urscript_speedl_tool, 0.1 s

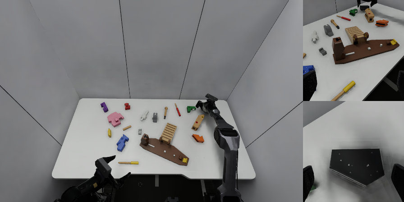R 426 925 694, 25 83 51, 85 7 -53, 95. L -125 752 226, 62 44 65, 72 0 -69, 100. Camera 970, 2 77 63, 100 -2 0

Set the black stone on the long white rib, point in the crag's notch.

speedl(in_tool([-0.001, 0.000, 0.023, 0.00, 0.00, 0.00]), a=5) # right
rq_move(13) # right
speedl(in_tool([0.000, 0.000, 0.000, 0.00, 0.00, 0.00]), a=5) # left
rq_move(0) # left
